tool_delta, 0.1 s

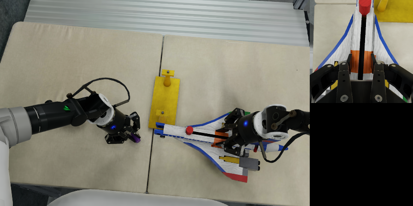R 196 839 248, -46 89 6, 11 -1 99, 38. L -66 934 279, 48 87 -13, -76 34 -56, 17. Camera 962, 0 92 40, 100 0 0

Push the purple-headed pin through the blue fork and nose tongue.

R500497503501500501462 L499501506500500501483
